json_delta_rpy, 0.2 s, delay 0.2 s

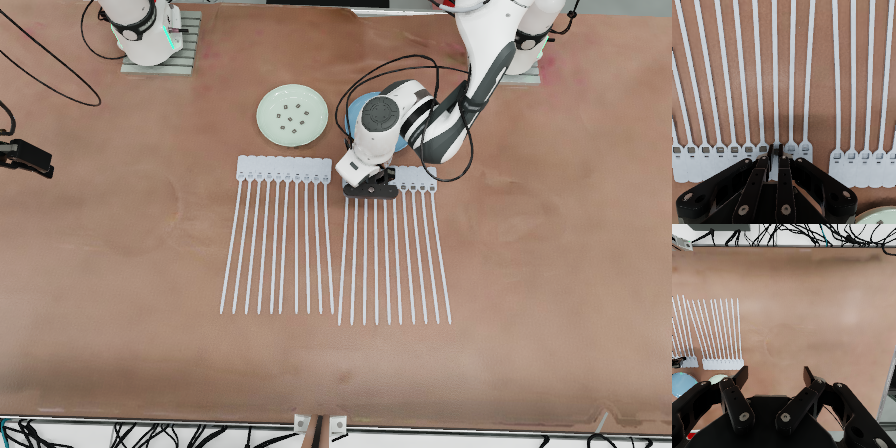R 579 -482 409, -9 0 -100, -3 -100 1, 89. L 419 106 24, -2 1 -100, -3 -100 0, 12. Camera 860 20 1022, -31 1 -95, -2 100 1

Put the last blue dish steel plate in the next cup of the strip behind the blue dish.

{}
